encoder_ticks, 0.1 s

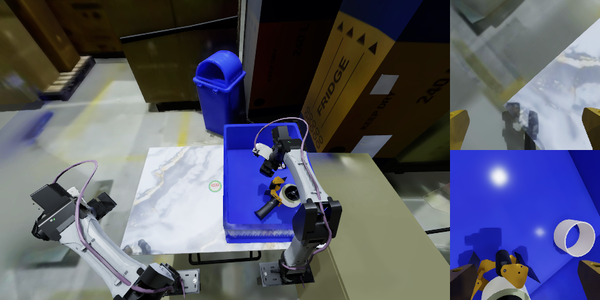R joints 1 102 99 -65 -4 -55, 413 -218 196, 37 7 -93, 77 -57 27, 86. L joints 51 75 90 -74 2 3, 191 456 285, 35 38 -86, 74 -68 0, 94. Camera -47 16 889, 62 -4 -78, -7 -100 -1
2054,3213,3173,1312,2005,1425,86,2630,2899,3068,1208,2069,2081,94

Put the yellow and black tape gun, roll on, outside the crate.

2033,3204,3159,1227,2038,1350,86,2630,2899,3068,1208,2069,2081,94
